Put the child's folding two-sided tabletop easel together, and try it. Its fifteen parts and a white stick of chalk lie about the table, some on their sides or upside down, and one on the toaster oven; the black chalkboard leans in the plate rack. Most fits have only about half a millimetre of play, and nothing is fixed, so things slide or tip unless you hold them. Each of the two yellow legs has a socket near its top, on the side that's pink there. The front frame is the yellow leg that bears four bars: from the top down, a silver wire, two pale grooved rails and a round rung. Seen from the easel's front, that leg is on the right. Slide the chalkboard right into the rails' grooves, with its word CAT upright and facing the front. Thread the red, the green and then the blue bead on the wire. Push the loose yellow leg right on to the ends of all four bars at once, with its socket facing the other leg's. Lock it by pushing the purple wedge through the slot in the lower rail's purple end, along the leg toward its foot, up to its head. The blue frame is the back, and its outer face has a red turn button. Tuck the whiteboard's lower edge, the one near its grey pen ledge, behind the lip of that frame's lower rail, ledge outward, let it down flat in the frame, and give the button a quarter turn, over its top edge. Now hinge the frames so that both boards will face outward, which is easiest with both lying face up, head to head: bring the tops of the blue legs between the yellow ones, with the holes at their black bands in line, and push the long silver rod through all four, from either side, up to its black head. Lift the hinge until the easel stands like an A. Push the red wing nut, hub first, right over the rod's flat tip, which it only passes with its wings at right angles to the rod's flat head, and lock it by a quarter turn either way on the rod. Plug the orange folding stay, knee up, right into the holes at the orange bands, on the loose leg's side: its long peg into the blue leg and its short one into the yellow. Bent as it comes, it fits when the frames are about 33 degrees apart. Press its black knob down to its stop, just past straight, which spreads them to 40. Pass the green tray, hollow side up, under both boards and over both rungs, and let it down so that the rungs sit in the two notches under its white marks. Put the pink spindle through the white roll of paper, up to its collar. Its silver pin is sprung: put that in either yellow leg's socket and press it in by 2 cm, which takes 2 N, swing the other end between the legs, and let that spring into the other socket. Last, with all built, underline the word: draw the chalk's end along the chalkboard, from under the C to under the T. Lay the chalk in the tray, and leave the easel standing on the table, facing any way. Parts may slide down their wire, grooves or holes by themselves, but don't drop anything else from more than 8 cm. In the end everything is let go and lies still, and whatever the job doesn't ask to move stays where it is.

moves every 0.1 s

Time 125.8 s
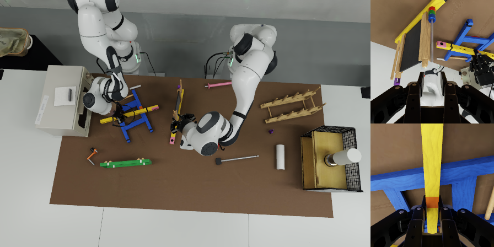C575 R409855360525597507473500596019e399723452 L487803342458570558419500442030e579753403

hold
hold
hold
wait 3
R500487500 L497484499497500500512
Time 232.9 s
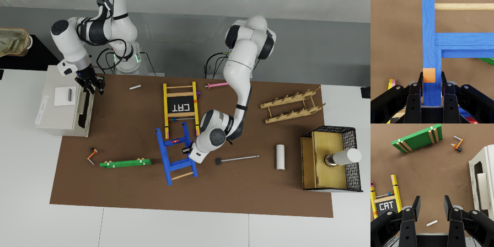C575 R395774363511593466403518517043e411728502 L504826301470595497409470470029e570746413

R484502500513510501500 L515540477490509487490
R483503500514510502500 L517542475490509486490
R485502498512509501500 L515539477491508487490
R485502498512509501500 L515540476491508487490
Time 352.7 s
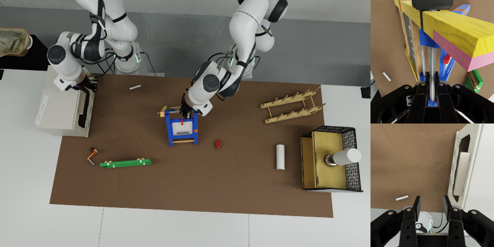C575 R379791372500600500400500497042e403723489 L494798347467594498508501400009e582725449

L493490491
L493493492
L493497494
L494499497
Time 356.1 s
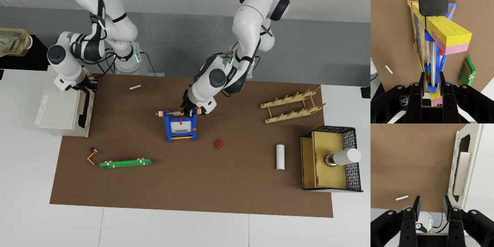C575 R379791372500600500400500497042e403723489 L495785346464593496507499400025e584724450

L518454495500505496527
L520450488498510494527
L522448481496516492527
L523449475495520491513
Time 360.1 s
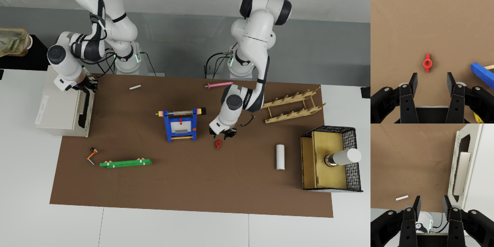C575 R379791372500600500400500497042e403723489 L545832322493597476401496515052e585726442

L506526496499503497500
L505521495499502498500
L504517495499502498500
L504516495499502498500
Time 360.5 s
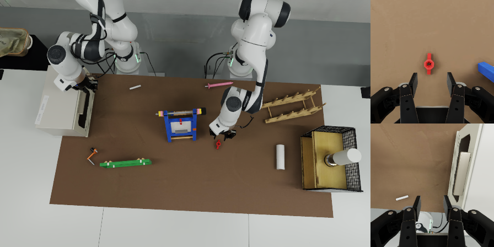C575 R379791372500600500400500497042e403723489 L546839322493597476402497518052e584727439

L504516495
L503515495499502498500
L503514495
L503514496
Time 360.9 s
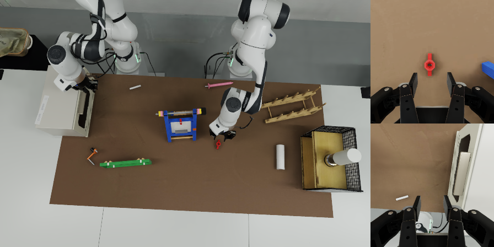C575 R379791372500600500400500497042e403723489 L547843322493596475402498520052e583728438

L504514496500501498500
L503511496
L503508495
L502505495
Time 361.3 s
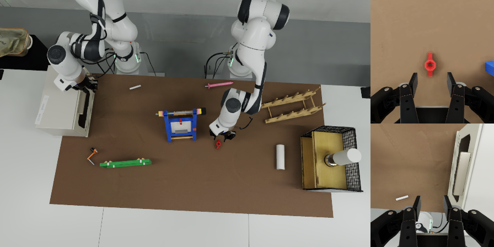C575 R379791372500600500400500497042e403723489 L547845322493597475402498521052e583728437

L502504495
L502504495
L502504495
L502503495
L501502495
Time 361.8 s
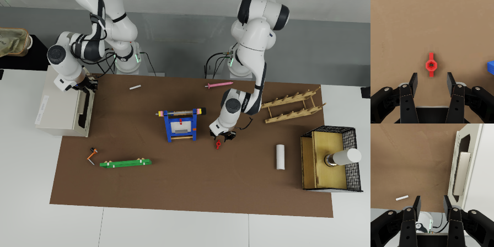C575 R379791372500600500400500497042e403723489 L548846322494597475402499521052e582728436

L500501496
L499499496
L500499497
hold
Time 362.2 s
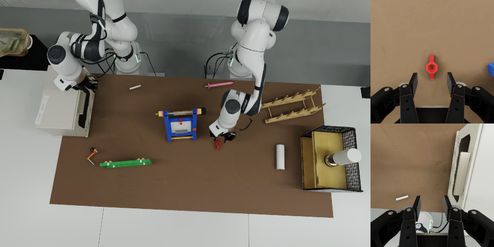C575 R379791372500600500400500497042e403723489 L548846321494597475402500521052e582729436

hold
hold
hold
L499500502
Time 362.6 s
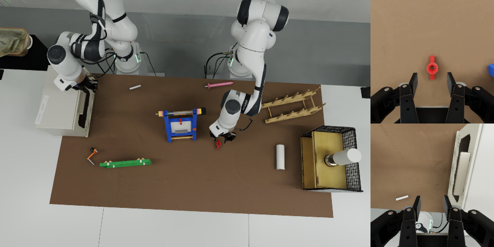C575 R379791372500600500400500497042e403723489 L548846320494597474402500521052e582729435

L499500502
L499500502
L499500502
L499500502
L499509500
L498517498
L498522496
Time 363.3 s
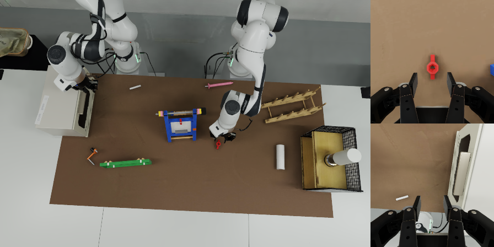C575 R379791372500600500400500497042e403723489 L548848321495597475402500521052e582729435

L497522493
L496518492
L496514491
L496511492
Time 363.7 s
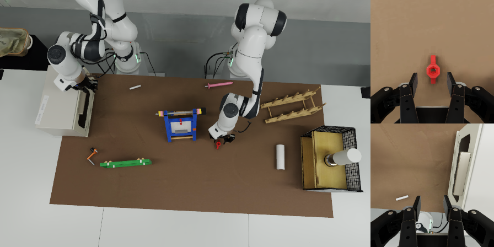C575 R379791372500600500400500497042e403723489 L548854320496597476402501521052e580731431

L496510492
L496509492
L496510493
L496508493
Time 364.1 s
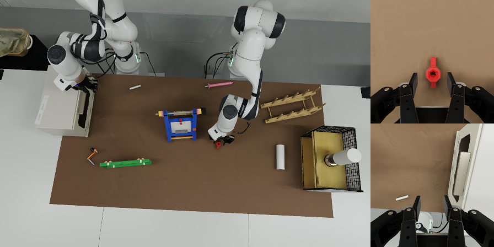C575 R379791372500600500400500497042e403723489 L548857319496597476402501521052e579732429

L496505494
L496502495
L496500495
L496500496
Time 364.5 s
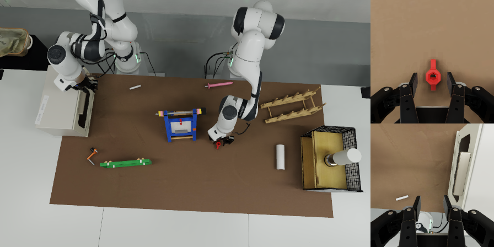C575 R379791372500600500400500497042e403723489 L548858318496597476402501521052e578733428

L497500497
L498501499
L499501500500499501460
L500500500500500501460
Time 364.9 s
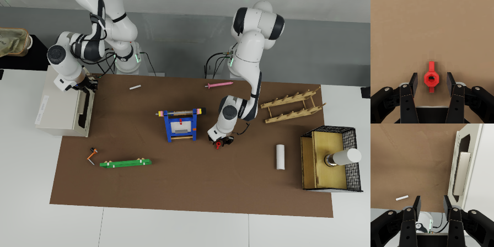C575 R379791372500600500400500497042e403723489 L547858318495597475402500520044e578733428

L500500500500500500460
L501500500500500500465
L501500501500501500477
L500500501500501500477
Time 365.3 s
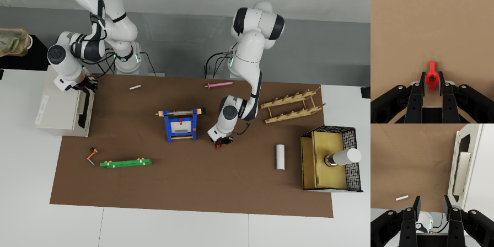C575 R379791372500600500400500497042e403723489 L547858318495597475402500520024e578733428

L500500501500501500477
hold
hold
hold
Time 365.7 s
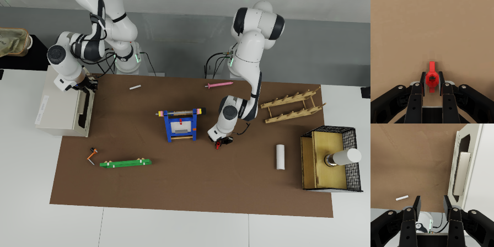C575 R379791372500600500400500497042e403723489 L547858318495597475402500520024e578733428

hold
hold
hold
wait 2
R511496491501502494530 L501488501
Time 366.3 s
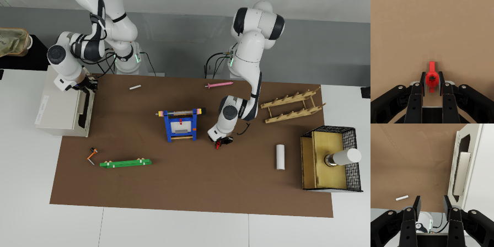C575 R380791372500600500400500497042e403723489 L547858318494597475402500521024e579733428

R523492482503503488530 L501475501
R523492481503503488529 L501474501
R527489476505503486516 L499467501500501501490
R531488473506504483500 L497463502501502502490
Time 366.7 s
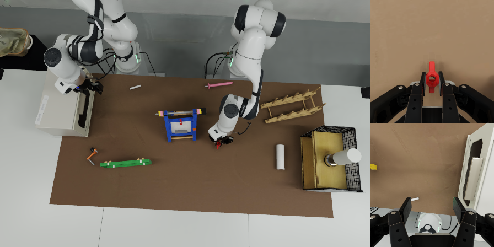C575 R386789368511599500401511500072e402722485 L546852316493596473402499521024e580731430

R531487473506504483500 L496465503502502503490
R533486470507504482500 L489462501501505508490
R535485469507504481500 L483460499501509512490
R531486471507504483500 L483465499501509512490
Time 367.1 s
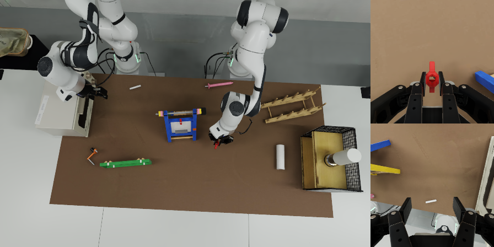C575 R396786360529596502404529505071e399721476 L542842315482594472404490526024e582729434

R532485470507504482500 L481464498500510512490
R534484469507504481500 L478463497499511514490
R531484472506504483500 L478466498499511513490
R532484470506503482500 L477464498499511514490
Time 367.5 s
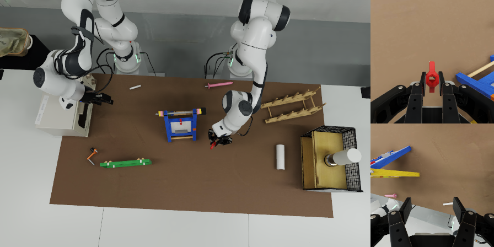C575 R405783353543590504410543510071e398721467 L537833313468590471409479535024e583728436

R534484469506503482500 L476462497499512515490
R532484471506503483500 L477464497499511514490
R533484470506503482500 L476463496498511514490
R534483469506503481500 L474461496497512515490
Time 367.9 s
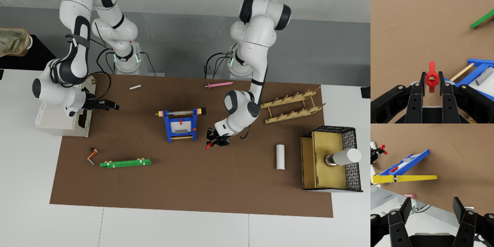C575 R416779345560580505421559516071e396722458 L530823311451582472418466546024e584728437

R531484472506503483500 L475464497497511514490
R531484471506503482500 L475462496497511515490
R533483470506503481500 L473460496496511517490
R529484473505502483500 L476464496497510515490
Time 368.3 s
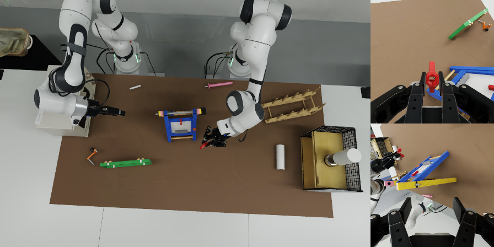C575 R426776337573568505433571521071e395724450 L522812309436572473429457556024e585728436

R530485472505502482500 L476464495496511515490
R532483470506503481500 L475463494496511516490
R530484472505502483500 L476467493496510515490
R531484471505502482500 L475467492496510515490
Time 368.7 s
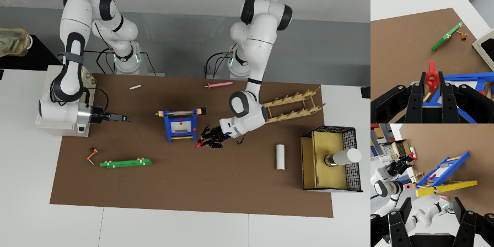C575 R435773330583556504445580526071e395725445 L517803308425561475440451563024e586728436

R534483469505502482500 L474466491495510516490
R531483471505502483500 L475468491495510515490
R532483469505503482500 L474466491495510516490
R533483467504503481500 L473464490494510517490
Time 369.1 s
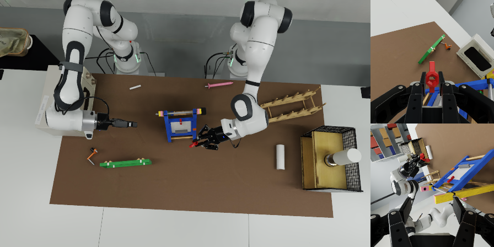C575 R445769323591541503460586531071e395728438 L510793306414547478453447571024e586729433

R529484468504504483500 L475467491495509515490
R530484466504504482500 L475466490494509516490
R532483464504504481500 L473463490494509517490
R528484467503504483500 L476467491494509515490
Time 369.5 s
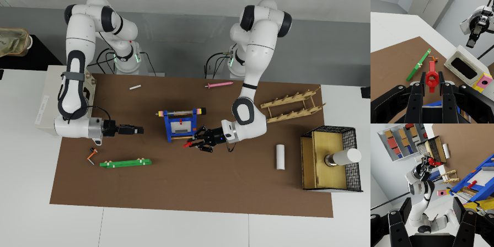C575 R456765315598522500480591536071e396731432 L502782304406528482469447579024e585731429

R529484466504504483500 L476466491494509516490
R530483465504504482500 L475465491493509517490
R528482467503504483500 L477468492494508516490
R525484469503504484500 L476468491494508516490
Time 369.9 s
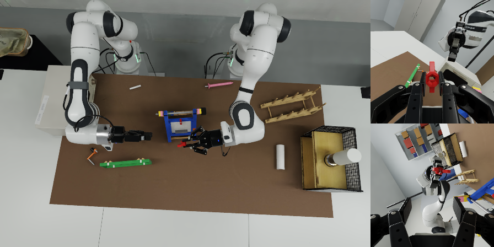C575 R465762307600506496496592540071e397734426 L496772302402511486482449584024e585734424

R520485471503503485500 L477468492494507515490
R516486474502503487500 L478470492495507514490
R511488477502502489500 L482475494496506511490
R505489483501502493500 L485479495496506510490
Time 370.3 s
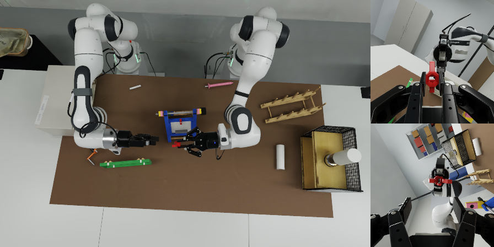C575 R471760303600496494506590542071e398737423 L491765300401499489491452587024e584737420

R501491487500501495500 L487482496497506508490
R498491489500501496500 L489484497497505507490
R497491490500501497500 L490487498498505506490
R497491491500501497500 L491488499498505506490
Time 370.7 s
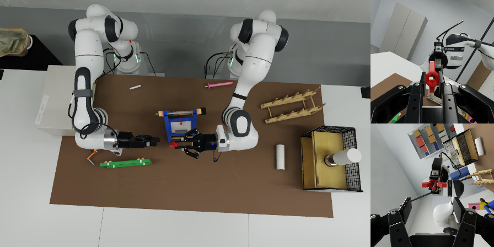C575 R472760302600494494508590542071e398737422 L488760298401492491495455589024e584739417

R497492491 L491489499499505506490
R498494492 L491489499499504506490
R498497495 L492490499499504505490
R498498497 L493492500499504503490
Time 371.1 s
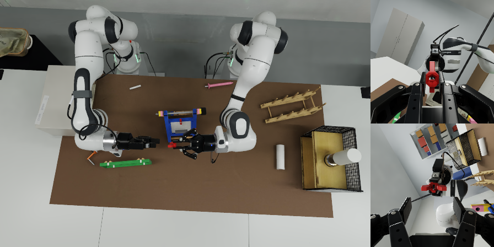C575 R472758300599492493510590542071e398738420 L487758298401486492499457590024e584740415

R498499499 L495494501500504502490
L496496502500504502490
L496497502500504501490
L496497503501504501490
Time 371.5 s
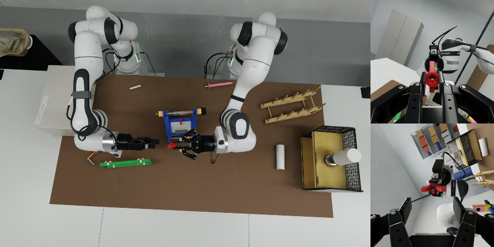C575 R471758299599492493511590542071e397739420 L486757297401485492499458591024e583740415

L496497503501504501490
L497499502501503501490
L498500501
hold
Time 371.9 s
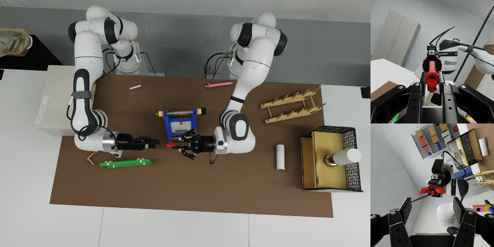C575 R471758299599491493511590542071e397739420 L486757298401484495502458591024e583741414

hold
hold
hold
hold
